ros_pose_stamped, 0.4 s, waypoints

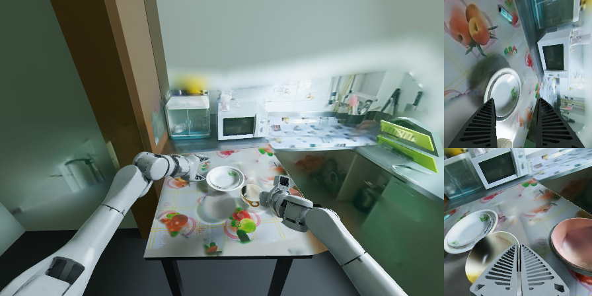R 652 -156 68, 80 6 -60, -12 -96 -25, 4. L 726 113 164, 71 -41 -57, 49 -28 82, 85. Base. Camera 48 25 674, 86 1 -51, 1 -100 -1
right_pose: {position: {x: 0.6522, y: -0.1561, z: 0.0682}, orientation: {x: -0.889, y: 0.110, z: -0.436, w: 0.088}}
right_gripper: {position: 0.0045}
left_pose: {position: {x: 0.7264, y: 0.1134, z: 0.1644}, orientation: {x: 0.766, y: 0.443, z: 0.233, w: 0.403}}
left_gripper: {position: 0.0853}
base: {forward: 0.0000, left: 0.0000, turn_left: 0.000}

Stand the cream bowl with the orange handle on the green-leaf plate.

right_pose: {position: {x: 0.7121, y: -0.1173, z: 0.1102}, orientation: {x: -0.889, y: 0.091, z: -0.438, w: 0.098}}
right_gripper: {position: 0.0000}
left_gripper: {position: 0.0864}
base: {forward: -0.0002, left: -0.0001, turn_left: 0.000}
